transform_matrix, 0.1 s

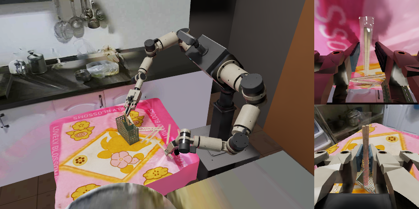R 612 5 200, 58 68 -45, 73 -68 -9, 10. L 414 269 19, 10 -44 -89, 98 21 0, 27. Camera 851 1239 1125, -29 -77 -56, -94 35 0
right matrix: 0.365 0.730 0.578 0.612 0.279 -0.678 0.680 0.005 0.888 -0.087 -0.451 0.200; gripper: 0.010
left matrix: -0.190 0.977 0.100 0.414 0.872 0.215 -0.440 0.269 -0.451 0.003 -0.892 0.019; gripper: 0.027

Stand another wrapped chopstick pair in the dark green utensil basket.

right matrix: 0.366 0.730 0.578 0.611 0.280 -0.678 0.679 0.005 0.888 -0.087 -0.452 0.195; gripper: 0.005
left matrix: -0.187 0.977 0.099 0.414 0.873 0.212 -0.440 0.268 -0.451 0.004 -0.892 0.018; gripper: 0.005
